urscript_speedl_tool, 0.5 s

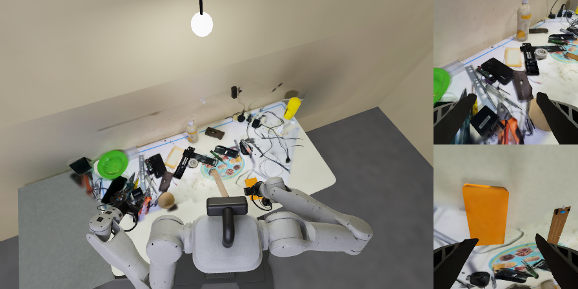R 201 1229 398, -26 91 32, -94 -16 -29, 82. L -380 1136 351, 27 58 77, 94 2 -34, 82. Camera 1313, 1 88 48, 100 -1 0

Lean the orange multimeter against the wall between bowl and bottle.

speedl(in_tool([0.012, -0.018, 0.007, 0.14, 0.07, 0.01]), a=5) # right
rq_move(0) # right
speedl(in_tool([0.000, 0.000, 0.000, 0.00, 0.00, 0.00]), a=5) # left
rq_move(0) # left
